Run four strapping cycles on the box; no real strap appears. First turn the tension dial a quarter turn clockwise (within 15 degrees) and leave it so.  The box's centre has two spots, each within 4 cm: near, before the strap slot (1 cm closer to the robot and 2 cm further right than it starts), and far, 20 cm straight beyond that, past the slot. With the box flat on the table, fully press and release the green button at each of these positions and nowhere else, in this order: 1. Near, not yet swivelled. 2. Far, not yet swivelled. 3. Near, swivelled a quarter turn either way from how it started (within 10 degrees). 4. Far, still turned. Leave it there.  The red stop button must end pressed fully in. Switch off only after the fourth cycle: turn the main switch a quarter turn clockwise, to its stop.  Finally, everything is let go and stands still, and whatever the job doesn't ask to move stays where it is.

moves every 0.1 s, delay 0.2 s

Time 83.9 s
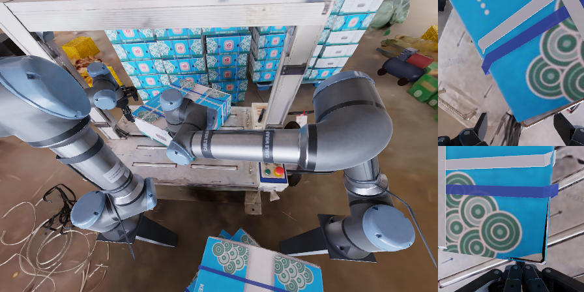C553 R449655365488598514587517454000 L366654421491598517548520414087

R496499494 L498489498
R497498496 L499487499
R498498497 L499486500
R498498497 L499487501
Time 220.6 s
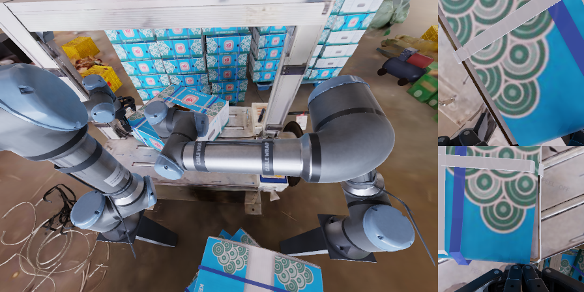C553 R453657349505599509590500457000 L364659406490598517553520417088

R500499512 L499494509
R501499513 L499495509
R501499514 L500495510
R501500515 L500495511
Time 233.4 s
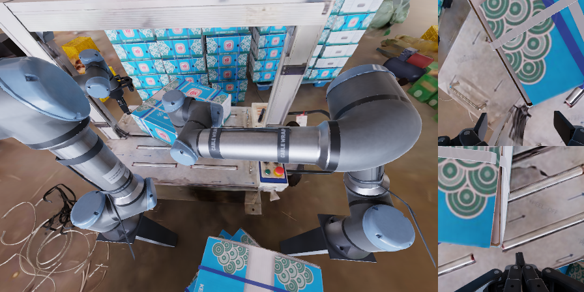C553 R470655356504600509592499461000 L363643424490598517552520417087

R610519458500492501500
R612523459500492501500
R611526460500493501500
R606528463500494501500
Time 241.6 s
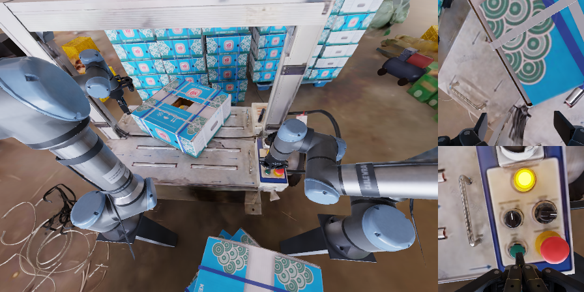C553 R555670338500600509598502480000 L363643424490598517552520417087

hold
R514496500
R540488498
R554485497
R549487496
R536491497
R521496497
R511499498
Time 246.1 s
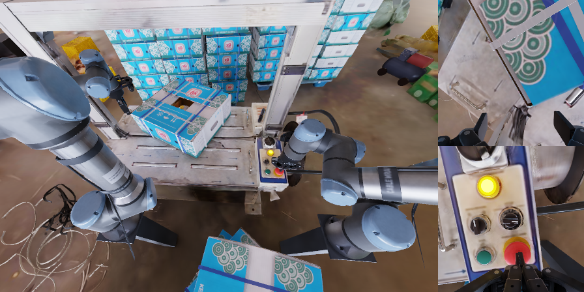C553 R569669337501600509598501480000 L363643424490598517552520417087

R500476510500500500540
R500480508500500500540
R500486506500500500535
R499491504500500500535
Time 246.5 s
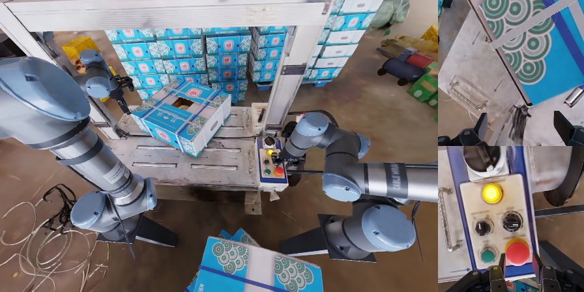C553 R569664339501600509598501480040 L363643424490598517552520417087

R499495502500500500522
R499497501500500500508
R499498501
hold
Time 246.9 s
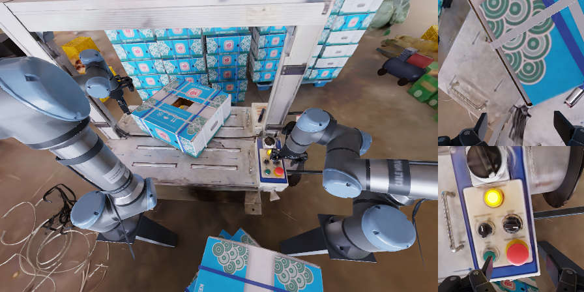C553 R569662340501600509598501480075 L363643424490598517552520417087

R499499502
R498500504501497501500
R496501509502493502500
R493503515503488503500
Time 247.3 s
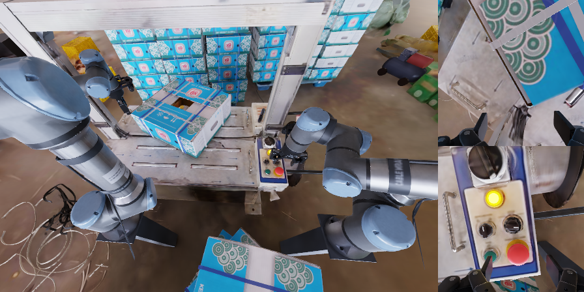C553 R569662340501600509598501480075 L363643424490598517552520417087

R492504522504483504500
R491505528505478504500
R491506534507474504500
R491506539508471504500
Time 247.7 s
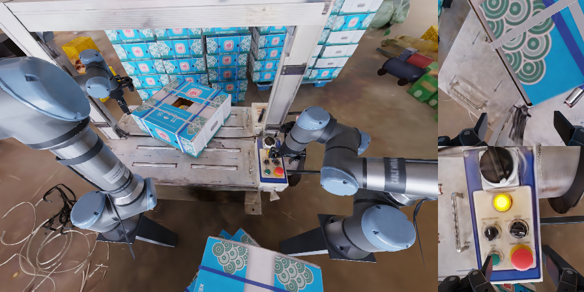C553 R567662345497599511600504491075 L363643424490598517552520417087

R491506543510468503500
R493506546512467503500
R495505548513466502500
R497504548514466501500
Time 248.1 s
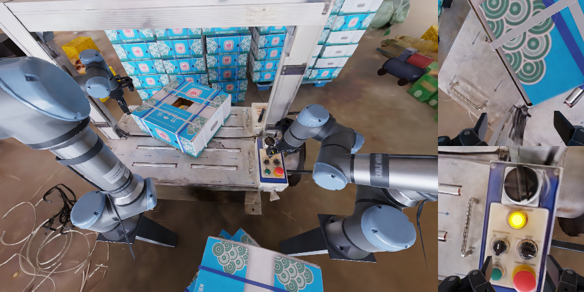C553 R565663354490598517598507516075 L363643424490598517552520417087

R500504548515467500500
R502503546516469499500
R503502543515471498500
R505502539515474498500
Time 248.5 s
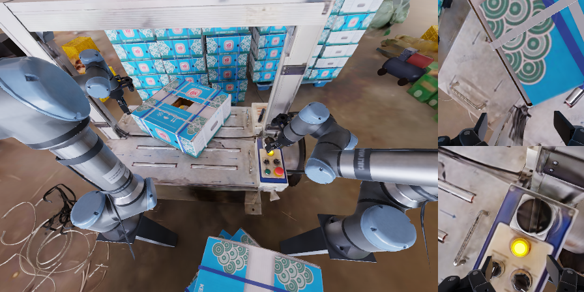C553 R564664364484596523591505540075 L363643424490598517552520417087

R506502533513477498500
R506502527511482498500
R505502520508487498500
R504502512505492498500
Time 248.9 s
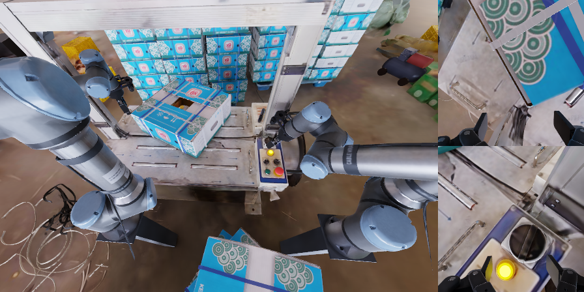C553 R565664375479592532579497562075 L363643424490598517552520417087

R502502507503495499500
R502501503
hold
hold
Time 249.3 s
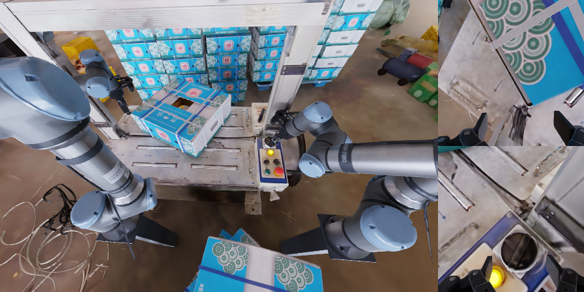C553 R565664378478591534574494567075 L363643424490598517552520417087

hold
hold
hold
hold
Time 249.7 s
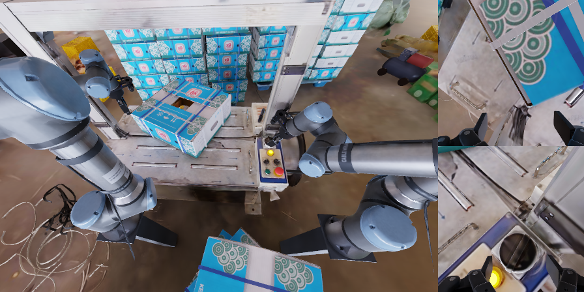C553 R566664378477591534574493567075 L363643424490598517552520417087

R499503501
R498506502
R497507503
R497508503
R497508503
R498507503
R498507503
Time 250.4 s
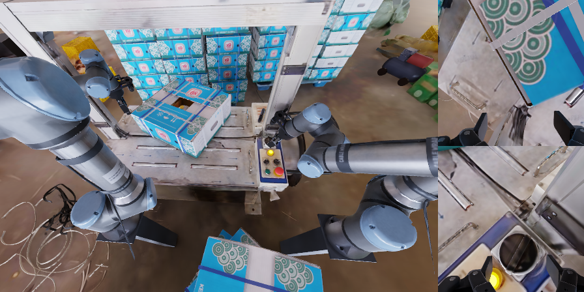C553 R565666378477591534574493567075 L363643424490598517552520417087

R498506503
R498506503
R498505503
R498504503
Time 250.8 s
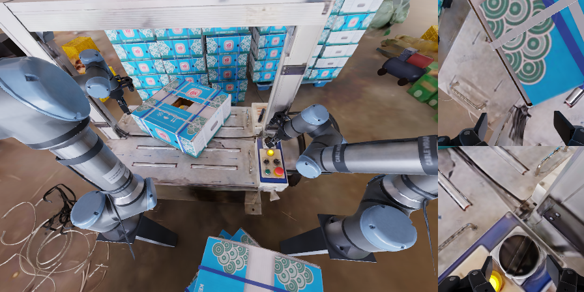C553 R565668379477591534574493567075 L363643424490598517552520417087

R498504502
R498503502
R498503502
R498503502
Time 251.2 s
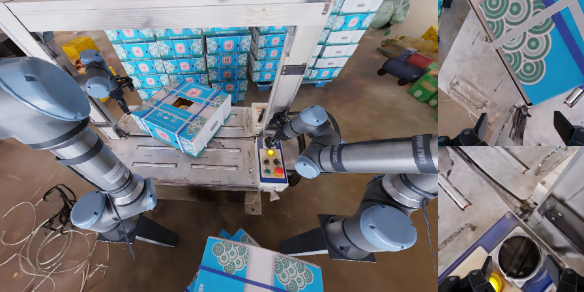C553 R564669379478591534574493567075 L363643424490598517552520417087

R499502502
R499502502500500500495
R499502502500500500495
R498502502500500500495
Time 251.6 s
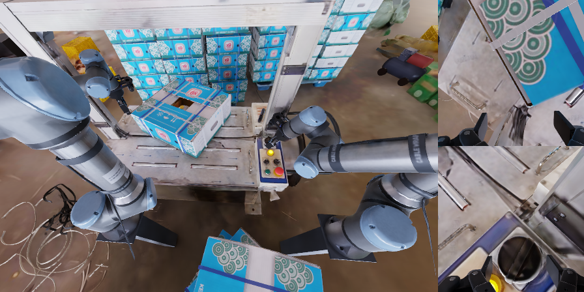C553 R564670380477591534574493567075 L363643424490598517552520417087

R498502503
R498502503
R498502502
R498501502
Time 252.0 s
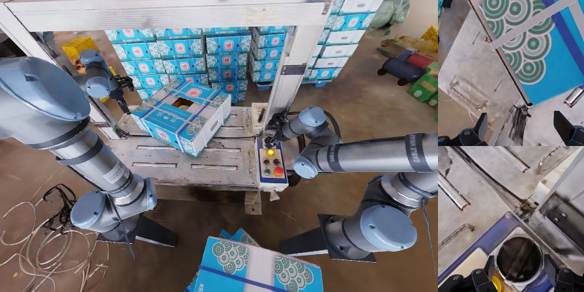C553 R564671380478591534574493567070 L363643424490598517552520417087

R499500502
R499500501500500500493
R499499501500500500493
R499499501500500500460
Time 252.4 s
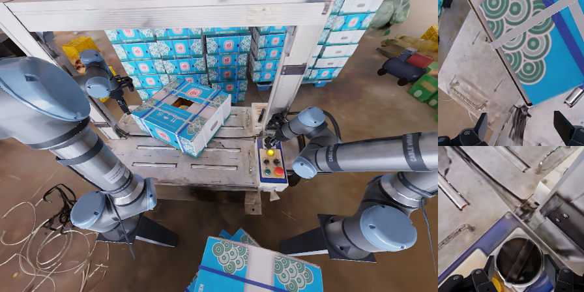C553 R564671380478591534574493567070 L363643424490598517552520417087

R499499501500500500460
R500500500500500500460
R500500500500500500460
R500500500500500500460
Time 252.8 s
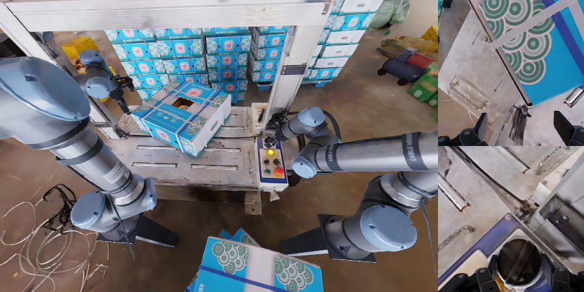C553 R564671380478591534574493567062 L363643424490598517552520417087

R500500500500500500460
R500500500500501500490
R500500500500502500490
R500500500500504500490
R500500500500506501490
R500500500500508501490
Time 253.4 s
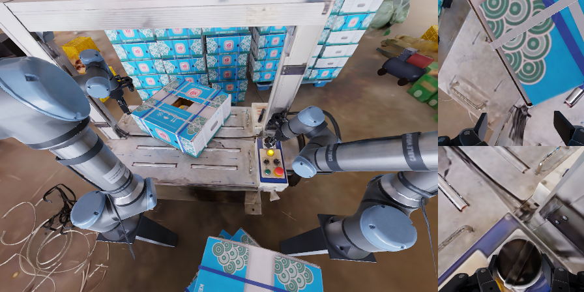C553 R564671380478591534574493566062 L363643424490598517552520417087

R500500500500510501490
R500500500500512501490
R501500500500514501490
R501500500500516501490
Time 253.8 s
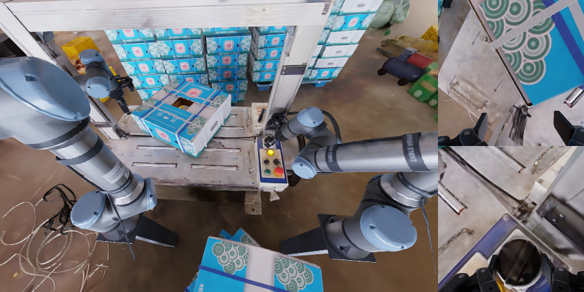C553 R564671381480591535579494561062 L363643424490598517552520417087

R501500500501518502490
R501500500501520502490
R501500500501522502490
R501500500501524502490
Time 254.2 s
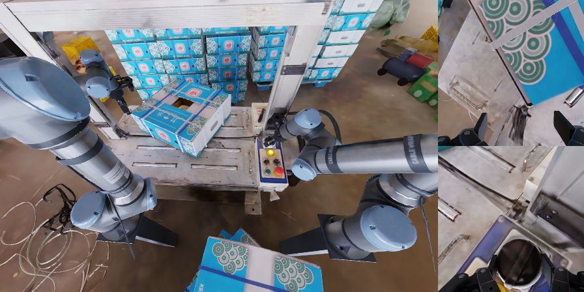C553 R564671381483591537586495552062 L363643424490598517552520417087

R501500500500526502490
R501500500500528502490
R501500500500529503490
R501500500500530503490
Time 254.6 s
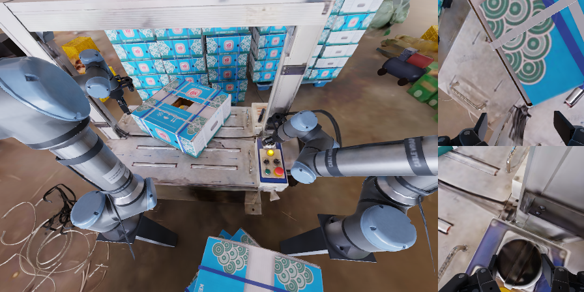C553 R564671381490591541595497531062 L363643424490598517552520417087

R501500500501531503490
R501500500501531503490
R501500500501531503490
R501500500501531502490
